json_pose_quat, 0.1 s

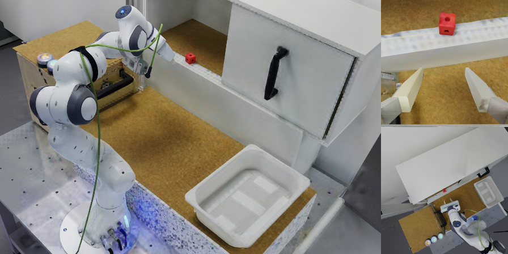R 484 184 489, 61 -9 -78, -15 -99 0, 66. Camera -610 -876 1437, 58 48 -66, 68 -73 6
{"arm": {"position": [0.484, 0.184, 0.489], "rotation": [0.026, 0.942, -0.069, 0.327], "gripper": 0.066}}

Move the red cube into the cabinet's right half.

{"arm": {"position": [0.541, 0.169, 0.488], "rotation": [0.029, 0.935, -0.087, 0.342]}}
